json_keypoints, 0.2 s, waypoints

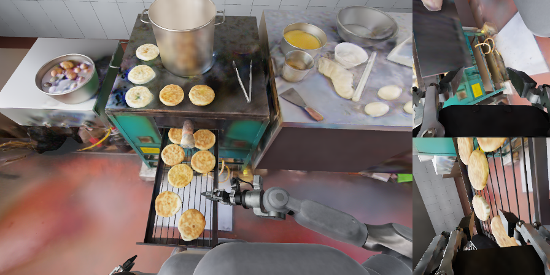R 284 72 97, 13 84 -52, -11 -51 -85, 49. L 32 361 -13, 68 -53 -52, -41 32 -86, 76. Camera 107 63 948, 48 2 -88, 4 -100 0
{"right": {"points": [268.0, -28.7, 159.8, 287.9, 90.1, 126.8, 280.0, 54.9, 67.7]}, "left": {"points": [-48.8, 424.3, 49.2, 12.7, 376.3, -53.9, 51.9, 346.0, 28.3]}}

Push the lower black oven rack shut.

{"right": {"points": [265.8, -91.1, 162.6, 297.5, 26.5, 134.5, 286.8, -5.7, 73.7]}, "left": {"points": [-48.8, 424.2, 49.2, 12.6, 376.2, -53.9, 52.0, 346.0, 28.3]}}
